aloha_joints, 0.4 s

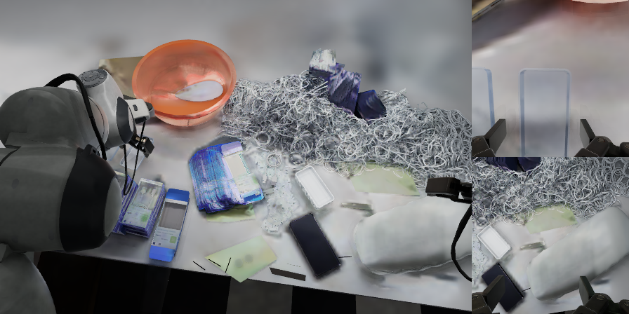R joints 15 -47 -20 -154 -21 126 18, 399 -361 345, 33 -6 -94, -17 -98 0, 88. L joints -13 32 23 -118 -21 146 37, 585 412 24, 1 0 -100, -23 -97 0, 88. Camera 152 30 898, 46 6 -89, 12 -99 0
[-0.230, 0.566, 0.396, -2.052, -0.362, 2.552, 0.645, 1.00, 0.257, -0.826, -0.352, -2.691, -0.374, 2.205, 0.321, 1.00]

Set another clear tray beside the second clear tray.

[-0.365, 0.366, 0.506, -2.094, -0.240, 2.390, 0.410, 0.99, 0.257, -0.826, -0.352, -2.691, -0.374, 2.205, 0.321, 0.99]
